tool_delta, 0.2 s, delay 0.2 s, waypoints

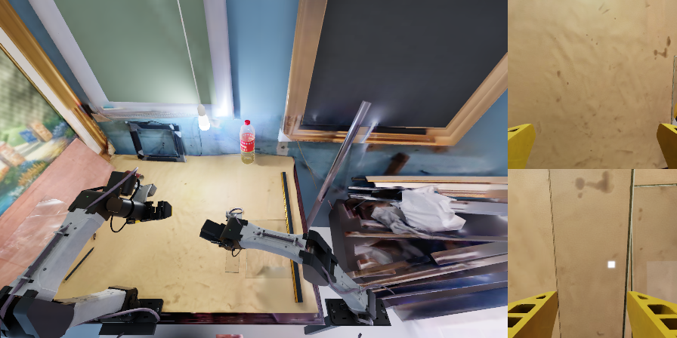R -77 799 341, -3 90 43, 100 3 -1, 52. L -354 668 375, 28 89 35, 95 -30 0, 94. Camera 888, 0 74 67, 100 0 0

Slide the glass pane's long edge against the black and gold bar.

R489490513498500501495 L501486486503504500500
